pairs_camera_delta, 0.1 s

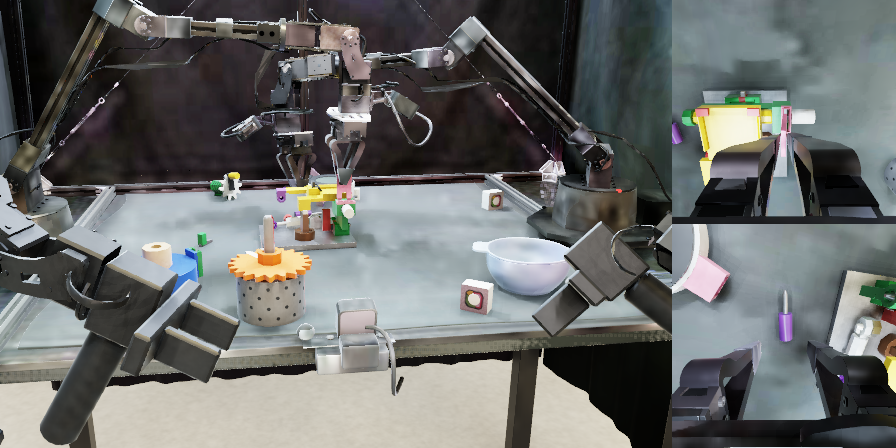R -72 -80 1251, 5 99 15, 29 13 -95, 41. L 12 -77 1066, -1 96 29, 16 29 -95, 3. Camera 369, 0 -95 -30

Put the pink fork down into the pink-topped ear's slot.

R: grip=+1 | L: position x=+1 y=+1 z=-3 rotation rx=-0.1 ry=+0.5 rz=-0.1 grip=-3
